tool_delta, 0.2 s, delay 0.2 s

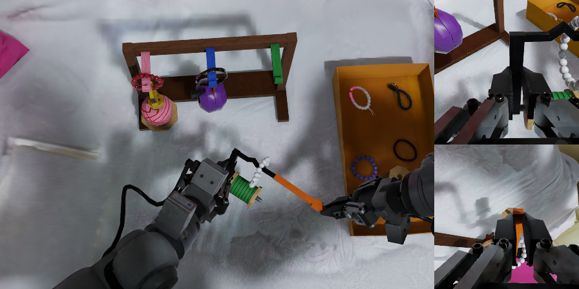R 193 1021 219, -62 78 3, -50 -37 -78, 10. L 26 1050 313, 47 53 70, 83 0 -55, 12. Camera 1229, 0 95 32, 100 0 0

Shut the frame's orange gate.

R505499511500494500493 L501500500500500500488
